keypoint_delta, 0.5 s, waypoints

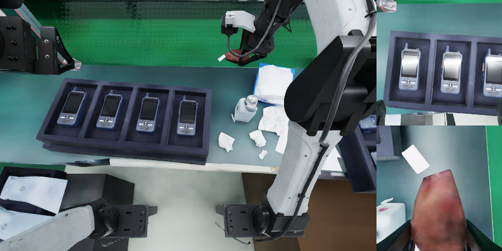R 158 385 385, -27 96 2, 14 2 99, 43. L -261 241 226, -2 88 48, 100 2 0, 98. Camera 546, 0 92 40, 100 -1 0

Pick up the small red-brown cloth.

R504473429522505584536503485 L500500500
